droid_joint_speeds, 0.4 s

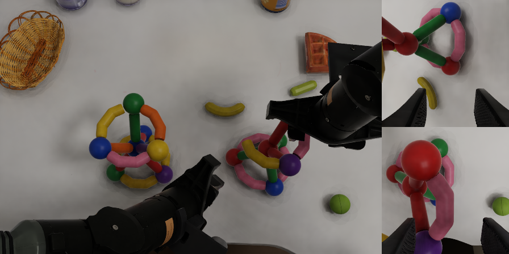R joints 33 81 -59 -2 67 45, 222 -164 194, 8 6 -100, -13 -99 -7, 50. L joints -78 87 -37 69 20 -8, 145 -14 148, 44 -50 -74, -59 47 -66, 36. Camera -2 4 805, 36 1 -93, 2 -100 -1

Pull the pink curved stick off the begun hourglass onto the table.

[0.00, 0.00, 0.00, 0.00, 0.00, 0.00, 0.50, -0.11, 0.27, -0.15, 0.15, 0.13, 0.41, 0.63]
